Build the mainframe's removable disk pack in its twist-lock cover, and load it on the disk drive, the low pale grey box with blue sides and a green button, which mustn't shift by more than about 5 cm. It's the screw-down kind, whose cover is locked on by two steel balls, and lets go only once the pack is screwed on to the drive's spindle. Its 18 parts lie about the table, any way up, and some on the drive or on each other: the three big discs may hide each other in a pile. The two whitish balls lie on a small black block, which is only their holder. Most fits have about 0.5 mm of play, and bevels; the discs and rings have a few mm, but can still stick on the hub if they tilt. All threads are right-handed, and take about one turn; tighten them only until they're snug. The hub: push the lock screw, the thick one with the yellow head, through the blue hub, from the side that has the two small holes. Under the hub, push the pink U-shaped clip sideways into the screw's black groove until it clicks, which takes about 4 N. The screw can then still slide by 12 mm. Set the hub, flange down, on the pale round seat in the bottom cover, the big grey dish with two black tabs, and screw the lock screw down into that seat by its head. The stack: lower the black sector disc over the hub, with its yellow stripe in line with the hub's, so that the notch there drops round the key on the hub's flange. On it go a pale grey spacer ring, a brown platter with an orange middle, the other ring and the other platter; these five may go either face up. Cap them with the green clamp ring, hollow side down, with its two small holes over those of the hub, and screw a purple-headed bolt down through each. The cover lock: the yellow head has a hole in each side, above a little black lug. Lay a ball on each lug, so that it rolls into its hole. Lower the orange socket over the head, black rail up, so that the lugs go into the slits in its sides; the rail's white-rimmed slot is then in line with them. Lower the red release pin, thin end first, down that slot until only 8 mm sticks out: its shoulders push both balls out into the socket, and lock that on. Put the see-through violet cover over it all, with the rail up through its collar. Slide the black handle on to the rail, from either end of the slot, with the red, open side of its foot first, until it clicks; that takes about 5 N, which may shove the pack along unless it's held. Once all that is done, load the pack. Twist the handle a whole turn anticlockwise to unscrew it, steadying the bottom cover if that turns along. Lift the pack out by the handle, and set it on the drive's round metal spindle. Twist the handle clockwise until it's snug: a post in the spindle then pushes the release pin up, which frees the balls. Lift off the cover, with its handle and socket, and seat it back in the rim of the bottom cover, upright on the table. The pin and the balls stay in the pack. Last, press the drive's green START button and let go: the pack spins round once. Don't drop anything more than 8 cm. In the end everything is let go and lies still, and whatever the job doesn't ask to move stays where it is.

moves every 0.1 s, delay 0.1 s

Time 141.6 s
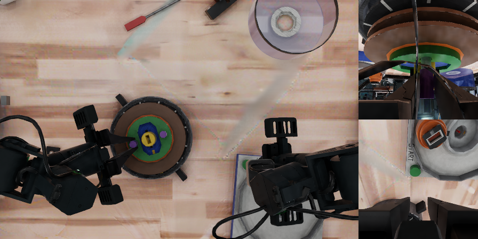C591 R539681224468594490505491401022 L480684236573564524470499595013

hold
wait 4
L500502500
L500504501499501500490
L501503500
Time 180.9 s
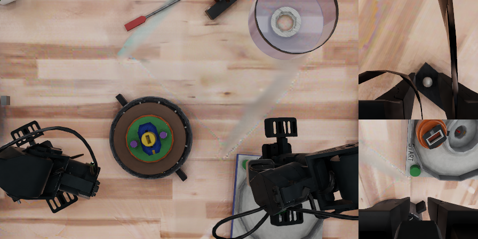C591 R539681224468594490505491401022 L430708221478597487453501588016

L501499500500500499491
hold
hold
hold
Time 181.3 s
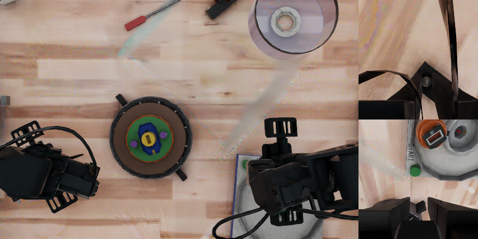C591 R539681224468594490505491401022 L430708221479597487453502588009

hold
L500490500
L499482501
L503471501502498500500
L507465501503496499500
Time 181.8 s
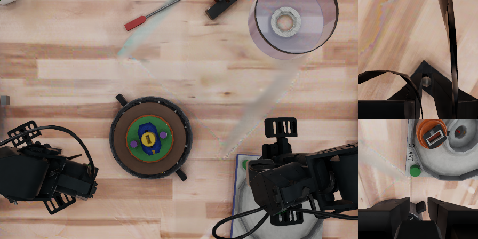C591 R539681224468594490505491401022 L431702221479597487453501588009

L529465503510484495500
L549469506516474492500
L564475507519466489500
L567480508519464488500
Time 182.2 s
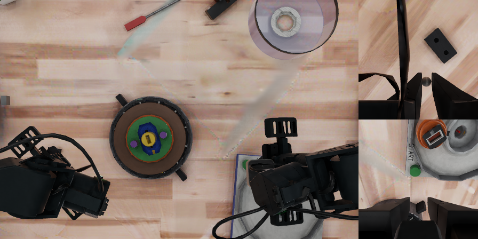C591 R539681224468594490505491401022 L448689223490599502428491569009

L567479507518463486500
L565476507517463485500
L564474504515463483500
L564474501514464481500
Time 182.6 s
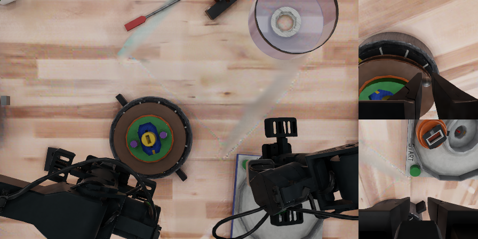C591 R539681224468594490505491401022 L474681226503597525402497522009

L548489508514469484500
L532505516513474488500
L513517517508485494500
L501520513503495498500
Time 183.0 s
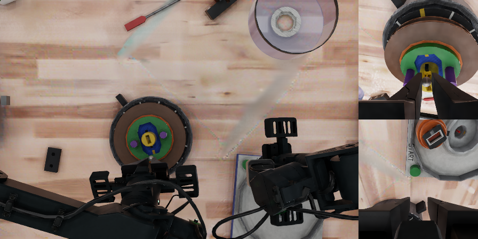C591 R539681224468594490505491401022 L488681231507589544402514487009

L497514507
L500504502
hold
hold
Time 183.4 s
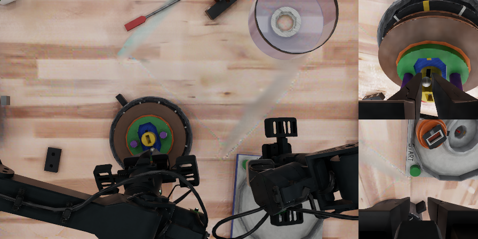C591 R539681224468594490505491401022 L488685233507590544402513488009

hold
hold
L499501501
L499503502
L499502502
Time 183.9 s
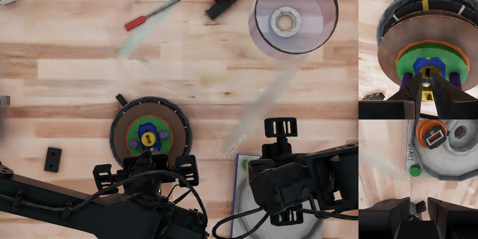C591 R539681224468594490505491401022 L487685233507590544402513488009

L499502502
L500502502
L499502502
L499501501
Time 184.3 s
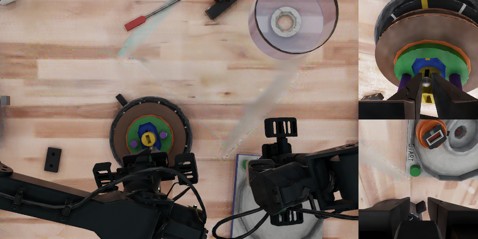C591 R539681224468594490505491401022 L487686234507590544402513488009

hold
hold
hold
hold
L500500500500500500508
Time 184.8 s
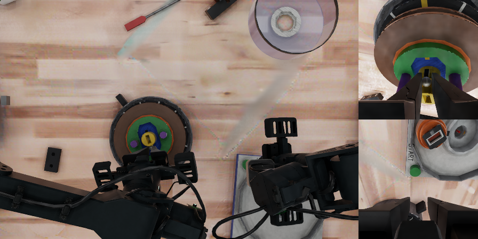C591 R539681224468594490505491401022 L487686234507590544402513488009

L500501500500500500508
L500500500500500500506
hold
hold
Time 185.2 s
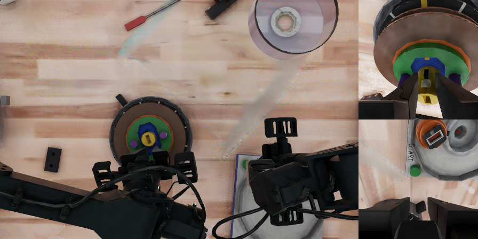C591 R539681224468594490505491401022 L487686234507590544402513488016

hold
hold
hold
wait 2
R509497497500496505510 L499492496
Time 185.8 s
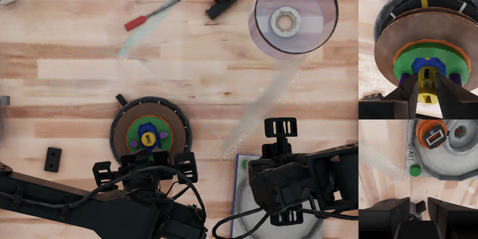C591 R539681224468594490505491401022 L487686234507590544402514488016

R519496493500492509510 L498483492
R525501491501489511523 L499474490494496495500
R527506493502489510517 L501469491488492491500
R526514494502489508525 L501475501475485484500
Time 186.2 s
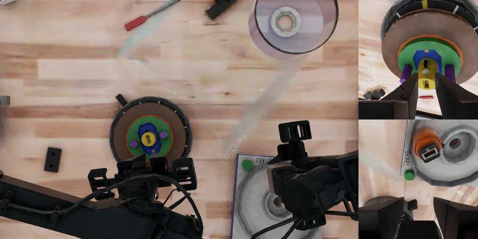C591 R548681221457589486519493402046 L487677230511592538403519482016

R524519494502490506516 L500483511466481479500
R522524495503490504510 L499493518461479476500
R521527497503491502500 L498494518460481475500
R512517499502495501500 L494499518460484475500
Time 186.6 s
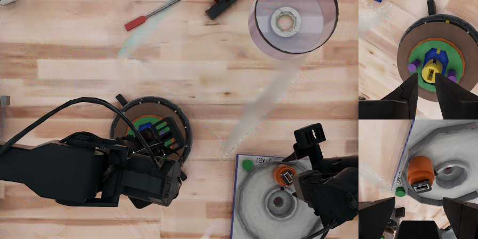C591 R557690220454587482533498406062 L486672236536593496422528444016

R504505500 L492502517460487475500
L484512514462490478500
L477519513463493481500
L473524508470497487500
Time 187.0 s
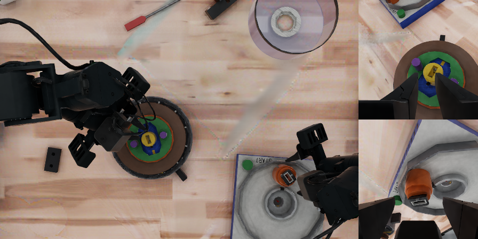C591 R558691219454587482535499406062 L481677242566565461441512420016

L473521504477499491500
L485512501489500496500
L495504500496500498500
hold
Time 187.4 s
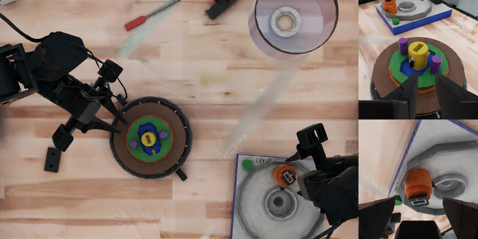C591 R558691219454587482535499406062 L474681243571550451443501418016

hold
hold
hold
R497507499
R495515498
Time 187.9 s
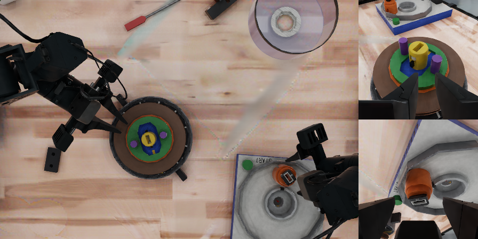C591 R558692219454587482534499406062 L474681243572549451443501418016

R495516498500499500500
R496513498
R497509499
R497507499
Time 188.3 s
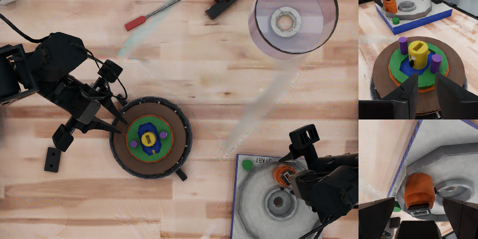C591 R556697219454587482535499406062 L474682243572549451443501418016

R498504500
R500502500
R501501500500499500460
R501501500500499500460
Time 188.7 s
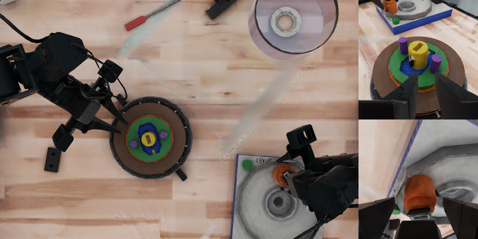C591 R556698219454587482535499406051 L474681243572549451443501418016

R500501500500500500460
R500500500500500500460
R500500500500500500460
R500500500500500500460
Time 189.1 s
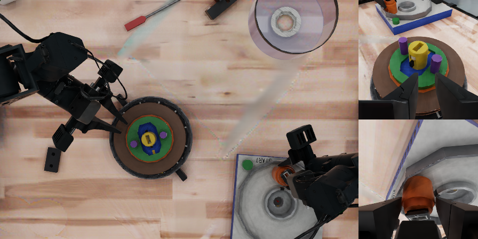C591 R556698219454587482535499406043 L474681243572549451443501418016

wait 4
R500492500
R501483500
R499472501
R497467501
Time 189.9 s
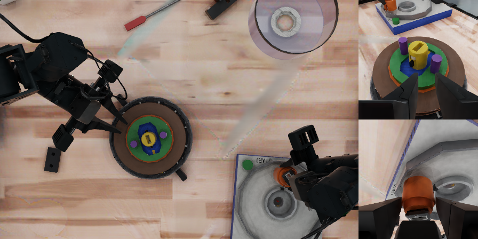C591 R556694219454587482535499406043 L474681243572549451443501418016

R478464500501503500490
R460464500501506500490
R444472502500507501490
R437480504500507501490
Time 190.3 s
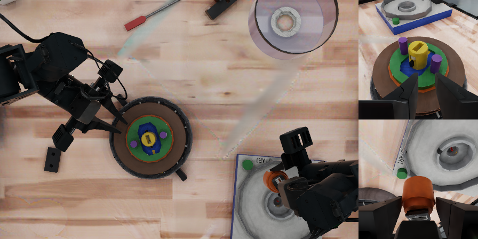C591 R541679219453587485529499404043 L474681243572549451443501418016

R435485509500507500490
R436484511500506500490
R437482517500507500490
R438481520500507501490
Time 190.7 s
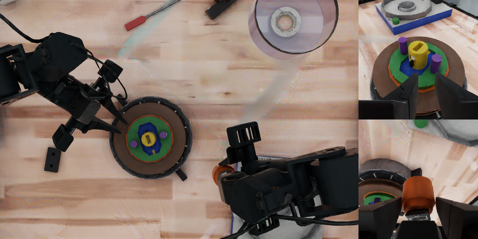C591 R515673223452587490520499402043 L474682243572549451443501418016

R441481525500507501490
R443481529500507500490
R450493529500506500490
R456506529500506500490
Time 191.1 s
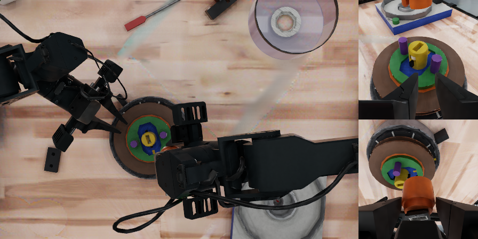C591 R492668234450587495510499400043 L474682243572549451443501418016

R474520517500503500490
R489525507
R498517500
R500506501
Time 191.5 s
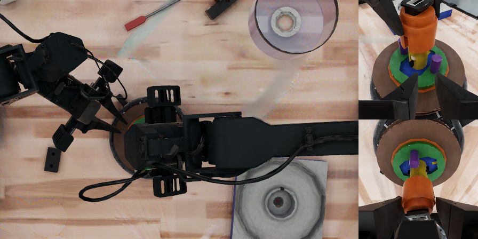C591 R485676238451587496508499400043 L474682243572549451443501418016

hold
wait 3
R501501499
R502501499501499500490
R501501501
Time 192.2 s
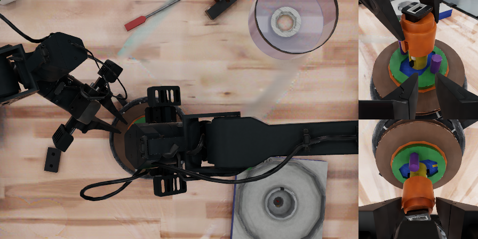C591 R486676238451587496508499400043 L474682243572549451443501418016

hold
R500502500
R500503499
R500504500
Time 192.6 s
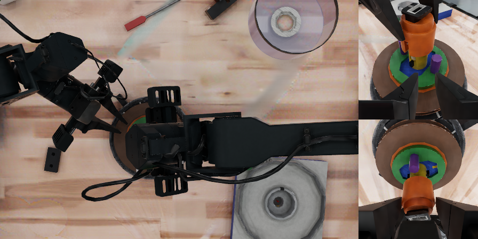C591 R486677238451587496509500400043 L474682243572549451443501418016

R500503500
R500504501
R500504500
R500503500
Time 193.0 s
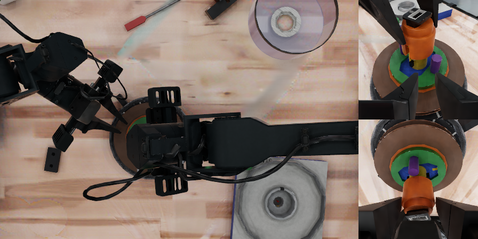C591 R486678238450587496509500400043 L474682243572549451443501418016

R500504500
R500505501
R500506500
R500506500
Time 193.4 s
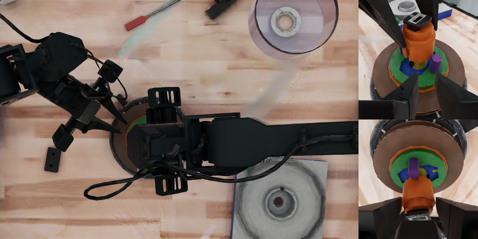C591 R486680238450587496509500400043 L474682243572549451443501418016

R500505500
R500505500
R500504500
R500505500
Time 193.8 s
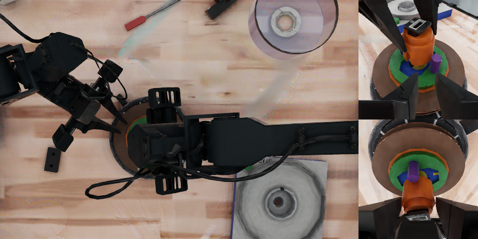C591 R486681238450587496509500400043 L474682243572549451443501418016

R500505500
R500506500
R500505500
R501505500
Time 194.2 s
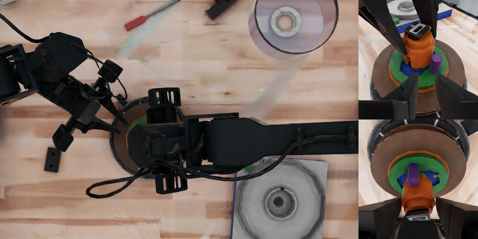C591 R486682238450586496509500400043 L474682243572549451443501418016

R500506500
R500500500
hold
hold
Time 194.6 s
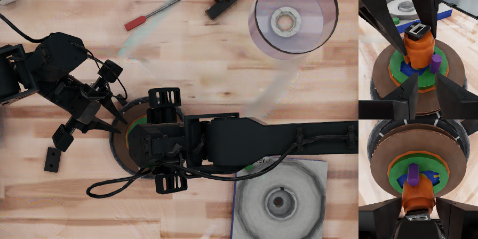C591 R486682238450587496509500400043 L474682243572549451443501418016

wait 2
R500504500
R500504500
R500506500
R500506500
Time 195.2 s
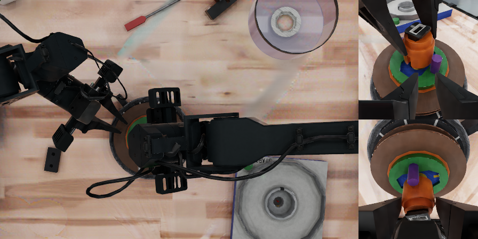C591 R486682238450586496509500400043 L474681243572549451443501418016

R500507500
R501503500
R500504500
R500504500
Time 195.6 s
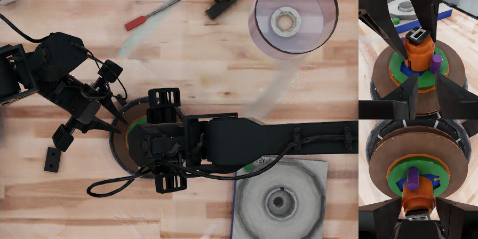C591 R486684238450586496509500400043 L474681243572549451443501418016

R501504500
R501503500
R501503500
R500503500
R501503500
R501503499
R500503500
R500503500500500500514
R500503500500500500510
R501503499500499499508
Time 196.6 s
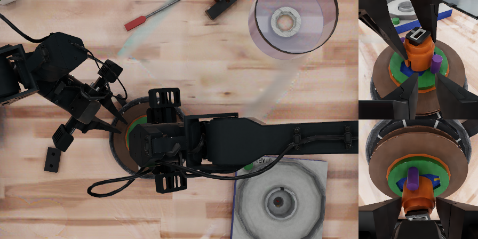C591 R486685238450587496509500400052 L474681243572549451443501418016

hold
hold
hold
R502491500 L504502511501494503500
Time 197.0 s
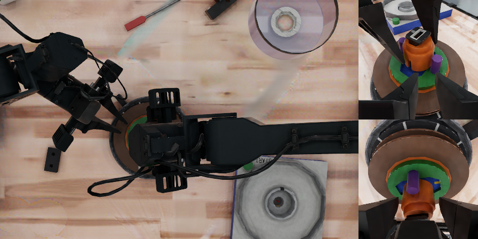C591 R486685238450587496509500400052 L474681243572549451443501418016

R504481500 L508505523501487506500
R505472500 L510511538501479510506
R506469501 L511515548501473512506
R525476505500501497500 L508519555500469513509
